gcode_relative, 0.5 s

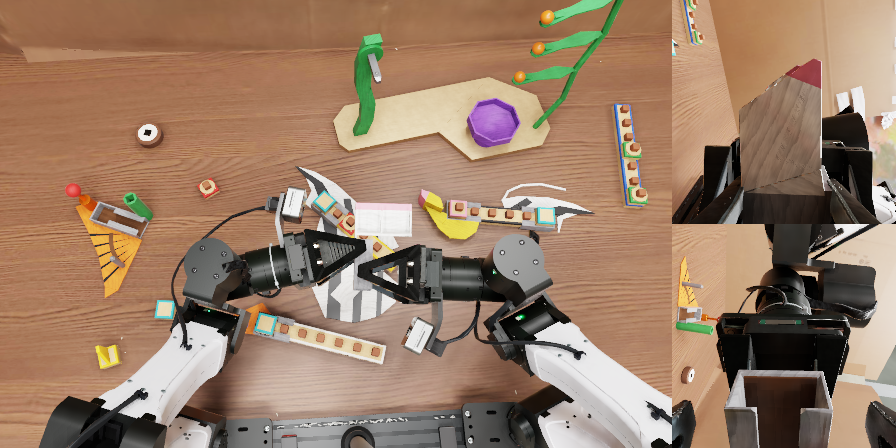R 205 -2 247, 12 99 -1, -17 3 99, 83. L 239 10 251, 15 -99 4, -15 2 99, 38. Camera 44 46 888, 34 -2 -94, -6 -100 0

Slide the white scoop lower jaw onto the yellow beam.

T1 G91 G1 X-1.1 Y-0.9 Z-2.7 A0.0 B0.0 C0.0 S83.5
T2 G91 G1 X0.0 Y0.0 Z0.0 A0.0 B0.0 C0.0 S0.0
